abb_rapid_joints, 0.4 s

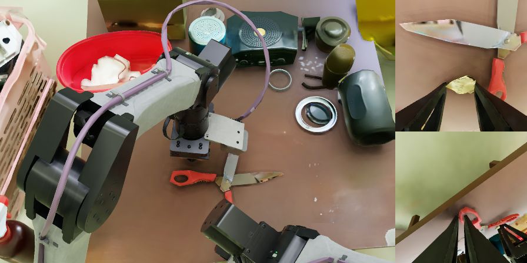R joints 57 75 25 -19 9 -98, 153 -46 16, 32 20 -92, 40 86 33, 8. L joints -30 122 85 -56 1 66, 329 36 18, -5 1 -100, -99 10 5, 45. Camera -15 -7 833, 42 4 -91, 2 -100 -4
T_ROB_R: MoveAbsJ [56.7,74.7,24.6,-19.3,9.4,-97.7], vmax, fine, tool0;
T_ROB_R: g_MoveTo 8.5;
T_ROB_L: MoveAbsJ [-30.0,122.3,85.3,-55.6,1.1,65.5], vmax, fine, tool0;
T_ROB_L: g_MoveTo 44.6;

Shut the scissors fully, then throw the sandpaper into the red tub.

T_ROB_R: MoveAbsJ [56.5,74.7,24.7,-19.8,8.8,-98.2], vmax, fine, tool0;
T_ROB_R: g_MoveTo 0.0;
T_ROB_L: MoveAbsJ [-29.2,110.1,68.6,-48.9,2.2,34.0], vmax, fine, tool0;
T_ROB_L: g_MoveTo 33.8;
